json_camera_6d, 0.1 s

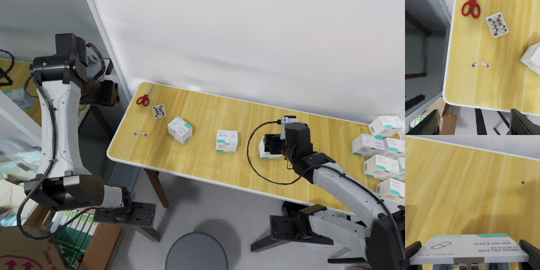R 277 7 866, -6 -33 94, 100 -3 5, 79. L -289 -111 707, 3 7 100, 100 8 -4, 56. Camera 862, 2 -51 -86
{"right": {"position": [0.277, 0.007, 0.866], "rotation": [-0.009, -0.942, -0.336, 0.998, -0.028, 0.051], "gripper": 0.079}, "left": {"position": [-0.289, -0.111, 0.707], "rotation": [0.079, -0.994, 0.072, 0.996, 0.076, -0.036], "gripper": 0.056}}

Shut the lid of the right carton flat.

{"right": {"position": [0.278, 0.010, 0.864], "rotation": [0.015, -0.829, -0.558, 0.999, -0.008, 0.040], "gripper": 0.073}, "left": {"position": [-0.289, -0.111, 0.707], "rotation": [0.079, -0.994, 0.071, 0.996, 0.077, -0.036], "gripper": 0.056}}
